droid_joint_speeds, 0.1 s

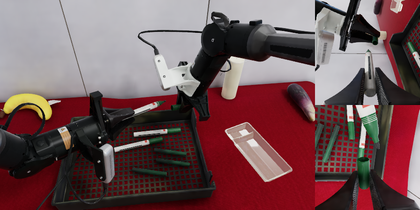R joints 22 122 -97 8 53 -81, 433 -80 136, 20 27 -94, 95 17 25, 14. L joints -14 114 -42 48 -64 69, 376 54 172, 53 -83 -15, -16 7 -98, 13. Camera -16 6 570, 73 -4 -69, -8 -100 -3

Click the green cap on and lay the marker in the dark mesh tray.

[0.03, 0.04, -0.10, 0.01, 0.05, 0.02, 1.00, 0.00, 0.00, 0.00, 0.00, 0.00, 0.00, 1.00]
